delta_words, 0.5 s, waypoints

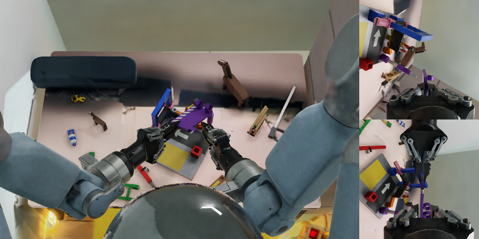R 58 984 449, -36 51 78, -15 -86 49, 23. L -6 1014 475, 68 28 68, -14 -86 49, 7. Camera 1215, 0 90 43, 100 0 0

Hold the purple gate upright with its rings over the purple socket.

R right 2 down 4 tipleft 1 close 1 L away 1 tipaway 0 close 7
